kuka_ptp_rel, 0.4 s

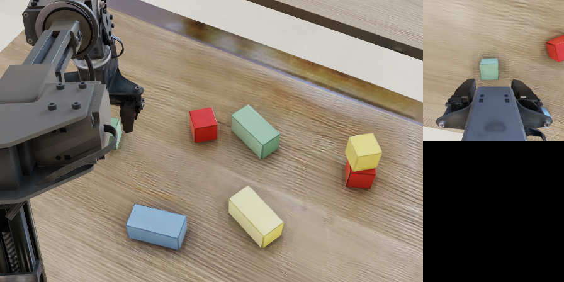R joints 30 23 2 1 65 14, 317 186 63, -1 0 -100, 27 -96 0, 51. Camera -8 -120 588, 53 27 -80, 45 -89 0

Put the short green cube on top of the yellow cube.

PTP_REL {A1 -0.02, A2 0.75, A3 -0.11, A4 0.01, A5 -0.63, A6 -0.01}
